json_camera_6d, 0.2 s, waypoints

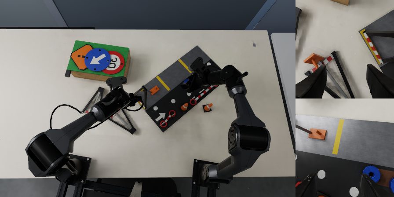R 183 -77 922, -56 6 82, 63 -61 48, 58. L -107 11 873, -3 1 100, 99 -15 3, 54. Camera 970, 1 -30 -95
{"right": {"position": [0.183, -0.077, 0.922], "rotation": [-0.533, -0.790, -0.302, 0.631, -0.609, 0.480], "gripper": 0.058}, "left": {"position": [-0.107, 0.011, 0.873], "rotation": [-0.147, -0.989, 0.006, 0.989, -0.147, 0.030], "gripper": 0.054}}

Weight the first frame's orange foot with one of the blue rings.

{"right": {"position": [0.197, -0.084, 0.942], "rotation": [-0.668, -0.645, -0.370, 0.490, -0.757, 0.433], "gripper": 0.058}, "left": {"position": [-0.126, 0.030, 0.900], "rotation": [-0.335, -0.942, -0.024, 0.933, -0.335, 0.132], "gripper": 0.054}}
